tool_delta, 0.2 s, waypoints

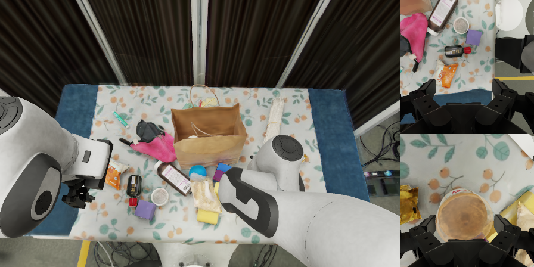R 141 833 150, -12 99 -9, -81 -15 -57, 85. L -264 597 130, -2 100 -2, -8 -2 -100, 85. Camera 898, -1 92 38, 100 2 0

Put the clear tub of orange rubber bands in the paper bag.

R500501507510500500500
